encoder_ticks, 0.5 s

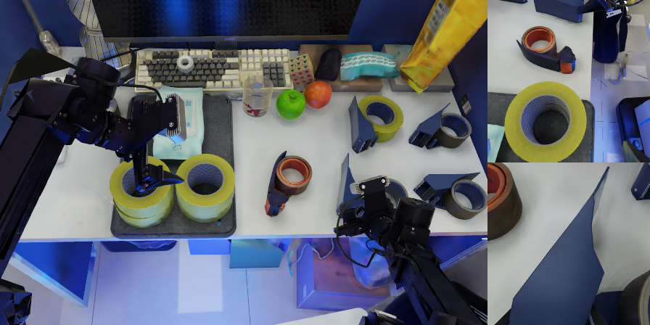R joints -27 65 18 5 -28 -23, 289 -368 58, 78 9 -62, 12 -99 0, 41. L joints -27 116 127 -78 41 60, 354 6 269, -6 -73 -68, -100 8 0, 87. Camera -14 -3 858, 49 -15 -86, -20 -98 6
1739,2786,2253,2109,1732,1790,41,1739,3371,3491,1165,2519,2730,87

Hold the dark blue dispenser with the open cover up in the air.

1679,2714,2363,1865,1510,1600,0,1739,3371,3491,1165,2519,2730,88
